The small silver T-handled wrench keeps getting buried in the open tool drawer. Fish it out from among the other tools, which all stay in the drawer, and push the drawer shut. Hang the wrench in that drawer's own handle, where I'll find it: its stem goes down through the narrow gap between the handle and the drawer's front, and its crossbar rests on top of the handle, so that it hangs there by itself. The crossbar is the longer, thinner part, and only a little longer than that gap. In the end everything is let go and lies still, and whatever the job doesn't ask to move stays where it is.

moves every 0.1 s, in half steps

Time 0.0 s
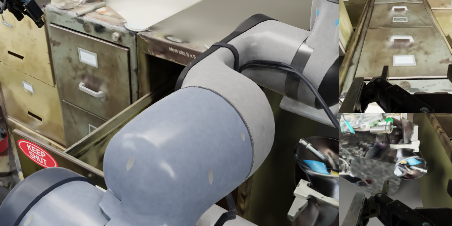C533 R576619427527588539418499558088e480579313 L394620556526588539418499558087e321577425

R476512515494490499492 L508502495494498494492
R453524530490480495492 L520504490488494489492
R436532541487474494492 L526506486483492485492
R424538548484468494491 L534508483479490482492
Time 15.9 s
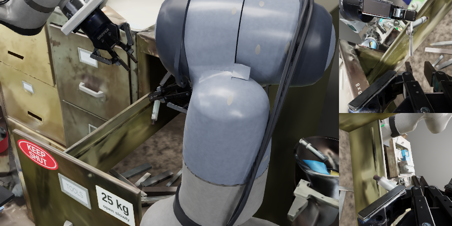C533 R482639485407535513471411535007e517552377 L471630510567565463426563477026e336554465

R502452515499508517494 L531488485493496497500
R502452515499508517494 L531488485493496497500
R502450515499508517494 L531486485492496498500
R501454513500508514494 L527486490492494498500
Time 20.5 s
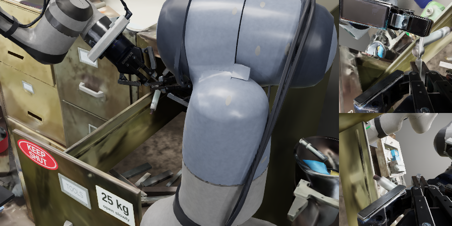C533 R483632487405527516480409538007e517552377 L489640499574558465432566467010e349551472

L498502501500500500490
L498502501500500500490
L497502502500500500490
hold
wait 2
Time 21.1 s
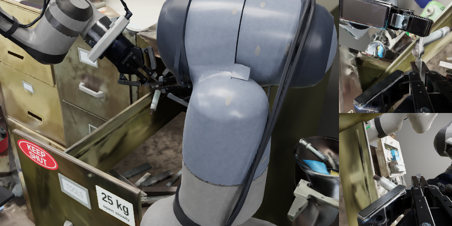C533 R483632487405527516480409537007e517552377 L489640499574558465432566467010e349551472

hold
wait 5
R500500500500500500514
R500498500500500500514
R500498500500500500514
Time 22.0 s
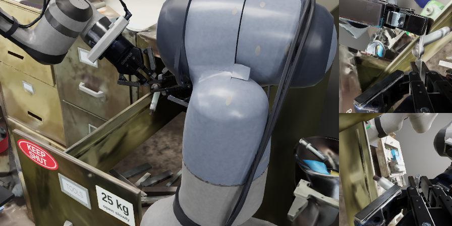C533 R483632487405527516480409537019e517552377 L488641499573558465432566467010e349551472

L501496497
L505490492
L506488491
L506488491
L507488493
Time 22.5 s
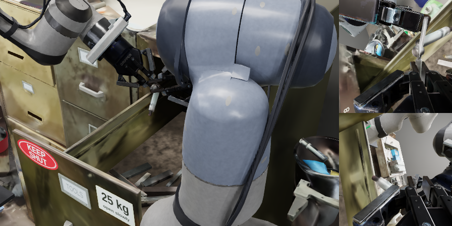C533 R483632487405527516480409537021e517552377 L488641499573558465432566468010e349551472

L506488494
L504492495
L502496496
hold
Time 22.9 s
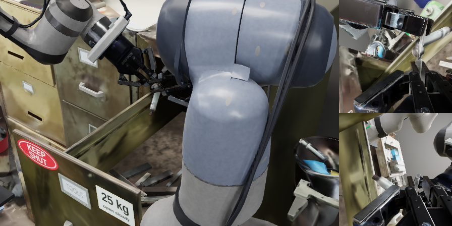C533 R483632487405527516480409537021e517552377 L488640499573558464432566468010e349551472

hold
R511498498
R523494495
R548486491
R570480484
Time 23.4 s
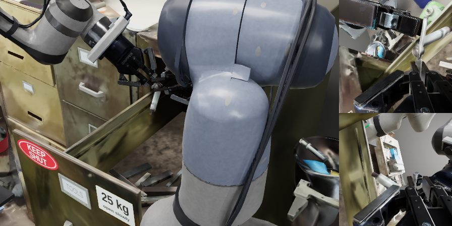C533 R485631487405527517481409537021e518552377 L488640499574558464432566468010e349551472

R550484456499500487500 L488494510501492509490
R523492428496502474500 L476488518504484514490
R493496414493502467500 L467484523507482519490
R472500397491504460494 L459478526513478520490
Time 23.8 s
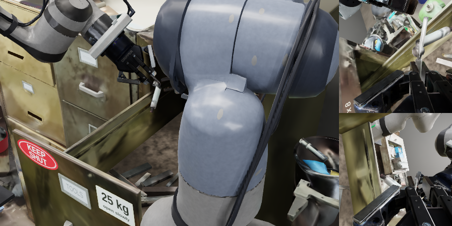C533 R490628481408534518474411537021e515552368 L488639501572562469431562462010e347552471

R465504389493508455494 L451476527514476522490
R468510393494508457495 L444482528515478519490
R469512392493510455500 L441484530515476519490
R474514391493510455500 L438486532516476521490
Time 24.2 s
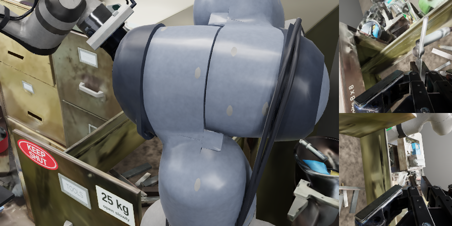C533 R485627469414548518461416539015e507553350 L484636503570569478430557457010e343552466

R477516401494510457500 L440488533516476521490
R479516400494510454494 L440488533516474521490
R479516400494510454494 L440488533516474521490
R483516406495510456494 L442490532516474521490
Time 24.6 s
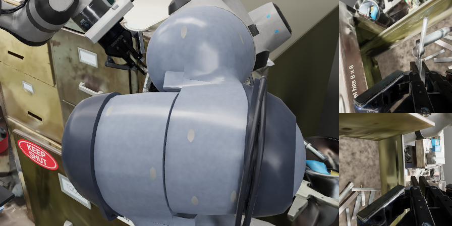C533 R480627456426564519447426542010e497560330 L479633508565575490431553450010e339554459

R482514405497512454500 L440490533516474521490
R483514402497512454500 L439490534518474522490
R485514405497512457500 L439490534517474520490
R485512401495510456494 L437490535518474522490
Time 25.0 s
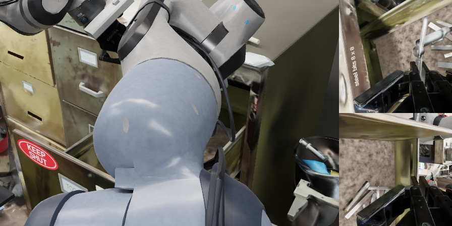C533 R475626442442579520434440545009e489575311 L474630512559581504435550443010e337557450

R485512398495510456494 L435488536518472522490
R488510406497510457495 L437490535518472522490
R488510406495512456500 L438488537518472522490
R488512403497512454500 L437486540520470520490
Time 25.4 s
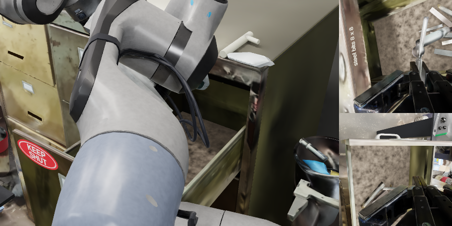C533 R470626428458589519425454548003e486591299 L468629515551585515439548437010e337561441

R490512409497512457500e490614443 L441484537519472519490
R488514410498512456490 L440482540519470519490
R485516413497512454497 L440480540520470520490
R486516419498510456497 L443480541522470519490
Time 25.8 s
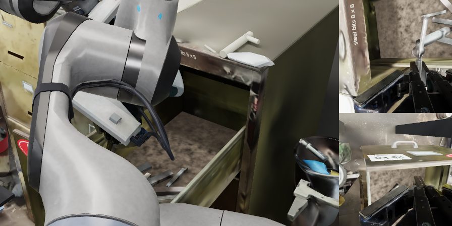C533 R466628417473595518420468550001e486604292 L463627518544586524444548432010e337564434

R483530428497510454500e534560467 L444478543522470519490
R482544434499510453500e544544472 L441476545523468518490
R481548441497510457500 L441478542522470519490
R482562457497508462500 L441476542523468518490
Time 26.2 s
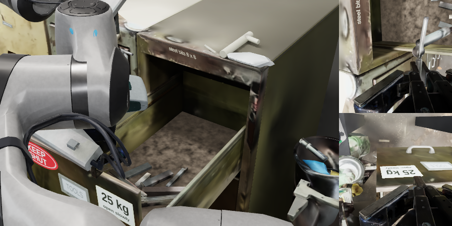C533 R460635405495598517416487553001e491613288 L458624522534587537452550428010e340569426

R485572476497508466500e532496491 L441476542523468518490
R490576492498508471500e522484498 L441476542523468518490
R494556502499508479500 L450480537520476516490
R495554510498504489500 L460486530516484514490
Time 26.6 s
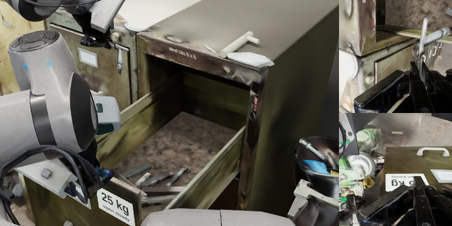C533 R458644403509598518417498555001e494615286 L454622525526585545458552426010e343573421

R494550516e521452508 L467490523512490511490
R490552518e523444509 L472492520511494510490
R487552513492502503500 L474494519509494511490
R485548507490502504500 L474494519509494511490
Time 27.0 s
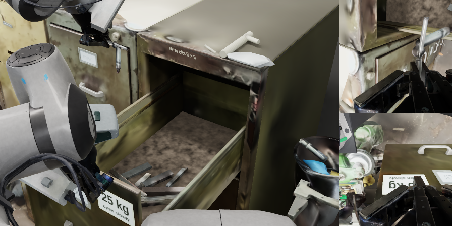C533 R457650406512597519417500556001e495612287 L452621526523585548459553426010e344574420

R484540505493502504500 L479494516507494507490
R487534506495502503500 L486494509506496506490
R488532507e511464510 L493496504
R490532506e513466509
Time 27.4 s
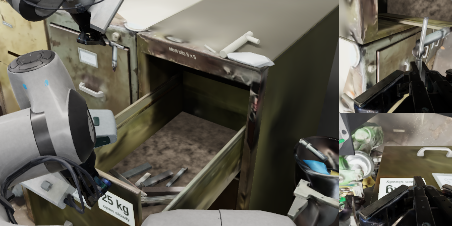C533 R456653407512598518417500556001e495610287 L450621528520584551459554427010e345575418

R489532505
R489530502495502503500
R490524499495502503500
R492518498495502503500
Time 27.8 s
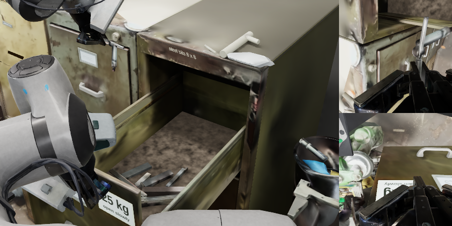C533 R456655407512598518417500556001e496608288 L450621528519584551459554427010e345576418

R492516498495502503500
R492514498
R493514500
R494512499
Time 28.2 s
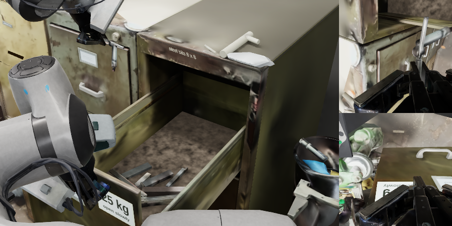C533 R455656407512598517417500556001e496608288 L450621528519584551459554427010e345576418

R496510498
R497506499
hold
hold
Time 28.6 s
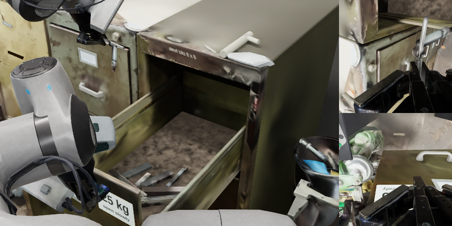C533 R455658407511598515418500557001e497605289 L450621528519584551459554427010e345576418

hold
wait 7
R513496518504500500500
R525496536508500497500
R531498542507500496500
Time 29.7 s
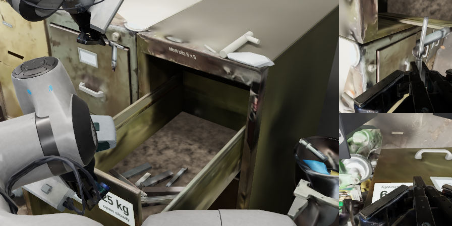C533 R455657409510598517418499557001e496605289 L449621528519584551459554427010e345575418

R537498543506498494500
R538498542505498492500
R540496541504496491500
R543496546505496490500
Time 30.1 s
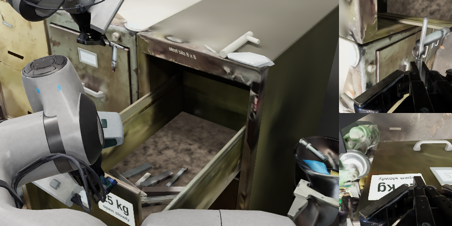C533 R458658414510597520419497558001e494605289 L450621528519584551459554426010e345575418

R549498552504496488500
R558498562506496487500
R569498579509496485500
R585498600513498483500
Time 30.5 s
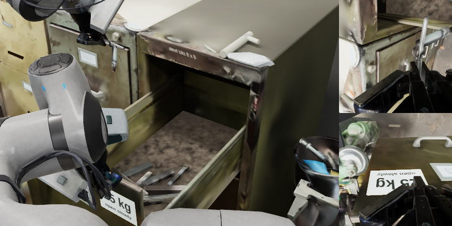C533 R460657418511597522418496557001e491604290 L450621528520584550459554426010e345575418

R597498619516498480500
R594498615513498480500
R597496616513498480500
R598496613512498478500e412466558
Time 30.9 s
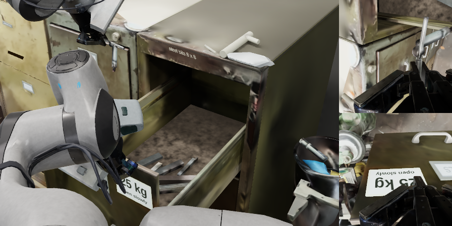C533 R468658430514595528418495557000e483602294 L450621528520584550459554427010e345575418

R595494613512498478500e413464565
R595494613512498478500
R595494613513498480500
R594494611512498481500
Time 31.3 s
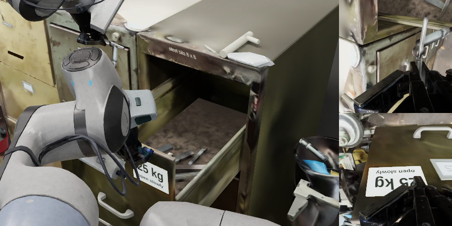C533 R477658442519592534418496557001e474599301 L450621528520584550459554427010e345575418

R594492611512498481500
R593492609511498484500
R593492609511498484500
R590492609511498484500
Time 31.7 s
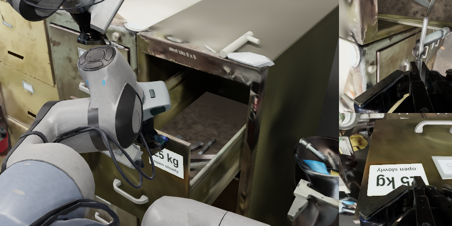C533 R486658455525588540418497557001e466593310 L450621528520584550459554427010e345575418

R588494610509498485500
R586494609509498485500
R586494609509496487500
R584494610509496487500
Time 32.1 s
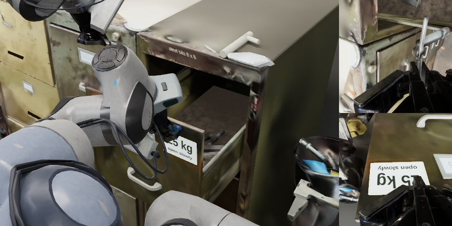C533 R494658466529585544418498557001e460588321 L450621528520584550459554427010e345575418

R583492608510496489500e462446635
R583492608510498489500e471448637
R583492608510498489500
R583492608510498489500
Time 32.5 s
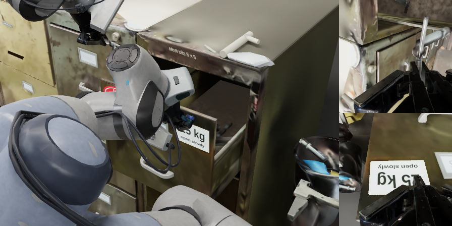C533 R504658480534580549418499557001e456582337 L450621528520584550459554427010e345575418

R582492611510496489500
R582490611511496491500
R582490611511496491500
R582490611509498492500
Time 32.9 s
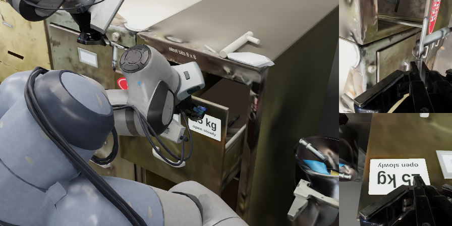C533 R511658490537576554418500557001e455577351 L450621528520584550459554427010e345575418

R581488610509498492500
R569488591506496494500
R566488589507496493500
R565488587507496493500
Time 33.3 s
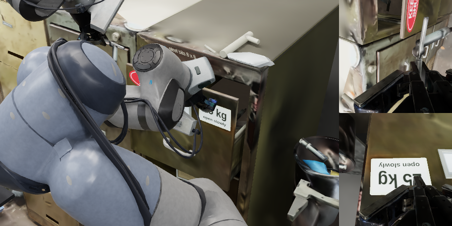C533 R519658502540572557419500558001e456575366 L450621528520584550459554427010e345575418

R559486586507494493500
R558486584506494494500
R553484576504494495500
R547484570504494495500
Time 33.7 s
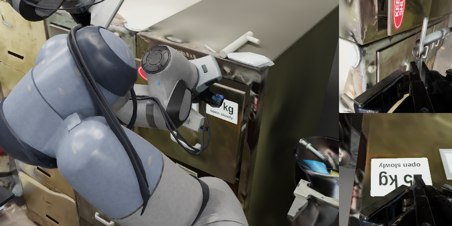C533 R526659511543568560419499558001e459574378 L450621528520584550459554427010e345575418

R542482563504494495500
R536482557502494496500
R531482549502494496500
R529480546500494496500
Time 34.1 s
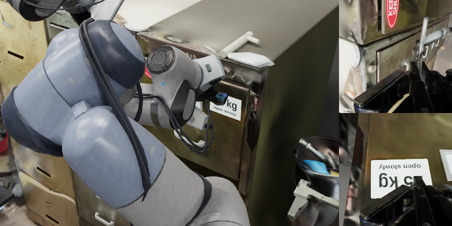C533 R528659514543567561419499559000e461573383 L450621528520584551459554427010e345575418

R500500500500500500500
R500500500
R498496497
R499494498
R497494499
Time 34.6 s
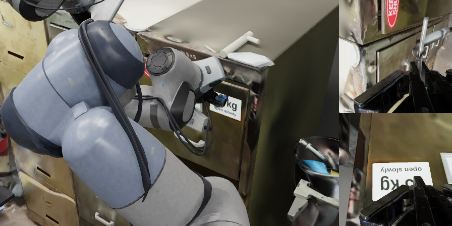C533 R528661513543567560419499559000e461573383 L450621528520584551459554427010e345575418

R497492499
R497492502
R498492501
R489478476503506505514 L519522497505500497490
R481466451503514512511 L539544494511500495490
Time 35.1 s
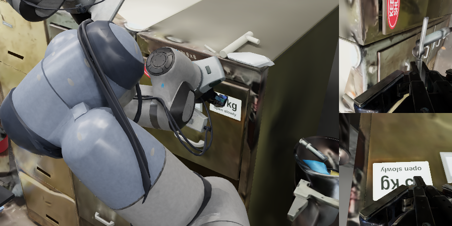C533 R528660513543567560419498559001e461573382 L450621528520584551459554427010e345575418

R471458428503518517511 L553566490513500494490
R479452414503522517510 L559580489515498493490
R493450407502524515512 L560584490515498493490
R512450403503524512511 L558582491514498491490
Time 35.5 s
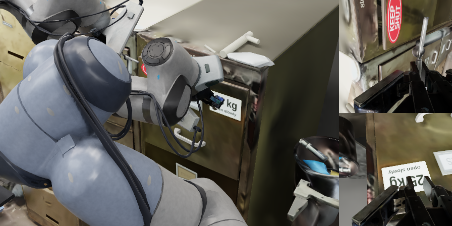C533 R524654503539571558426488566023e458573367 L459630526523578558460562432010e349575418

R529452404503526512512 L558580494514498491490
R539454404501526513511 L556580495511498491490
R544458406501526516511 L556578498511496491490
R548460408501524516514 L555580501511496491490
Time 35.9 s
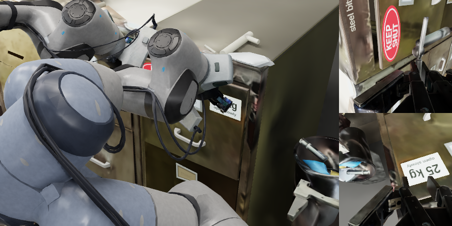C533 R529646488540574554437479575035e454578352 L470643524526572565461569439010e359577416

R549462410501524516512 L556578502512496490490
R549464410501524516512 L559576503512496490490
R552466410501524516507 L558574506514496491490
R554466409499524517500 L556572510514496491490
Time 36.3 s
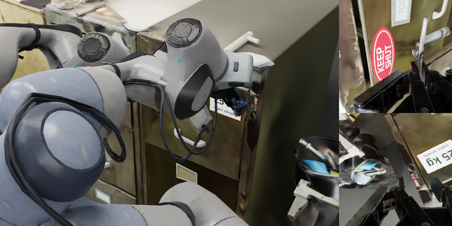C533 R536640477538577552449471581049e453582343 L480655523529567569463574444010e371581415

R556468410499524517500 L555570515516494492490
R556468410499524517500 L552566522520494490490
R558470409498524515500 L550564530522492491490
R556474413494522513500 L542558537525492491490
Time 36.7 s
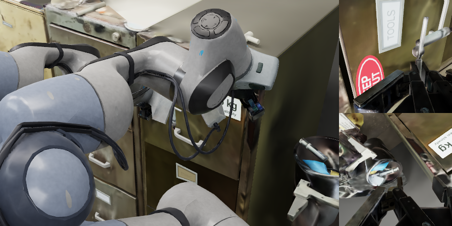C533 R543635466534579551461463584051e451586339 L490667521532564570466577446010e382586415

R545482429494516509500 L526540538525490494490
R541484438493516507500 L520532542525490494490
R540488444492516505500 L516524540525492494490
R541490445490514504500 L515522538522492493490
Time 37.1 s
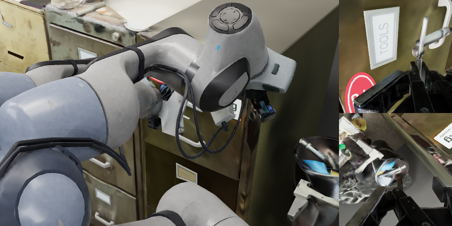C533 R548632460531581550469459586051e451588337 L496673523533559573468580450010e390595413

R538490448490514504500 L511520540520494494490
R536492451491512501500e474524523 L507516541518494495490
R530494457491510501500e474524523 L504512540517494497490
R528494458490510499500 L500510538516492495490e520582476
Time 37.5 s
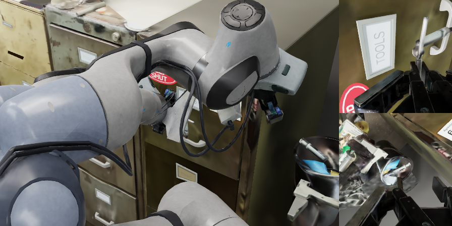C533 R551630456531582549474458587051e450589338 L499677524533557575468582452010e393600412

R525494461490508499500 L499510536516492495490e517582475
R526494462490508499500 L498512534517494497490
R524494463490506499500 L497512537518494498490
R520496468489506498500 L495506536515494498490
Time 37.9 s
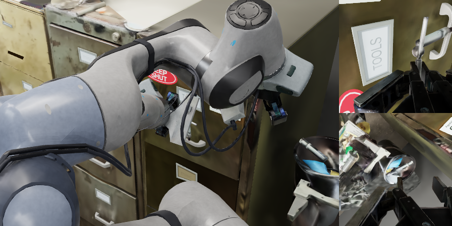C533 R552629454530582548478457587051e448590339 L501679524533555576469583453010e395604411

R518498472489504498500 L490502537512494497490
R516500476490502495500 L486498535512494497490
R516500476490502495500 L485496533512494497490e504554483
R514500477490502495500 L484496531512494497490
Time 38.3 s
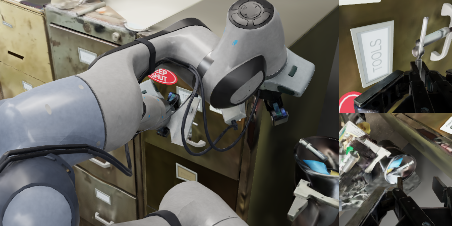C533 R553629453530582548478457588051e448590339 L501679525533555577470583453010e396606411

R514500477490502495500 L484496531512494497490
R512500481491502496500 L485498528512496500490
R509498487493502497500 L487498525511498502490
R504496495 L490498518509500504490
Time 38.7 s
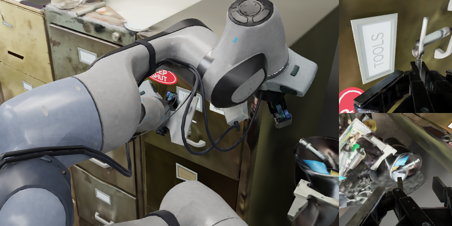C533 R555629451532584544479461589051e447591340 L500679527532552579472585456010e396610410

L493498511507500503490
R498498504 L495498503
R498500504
L498500494
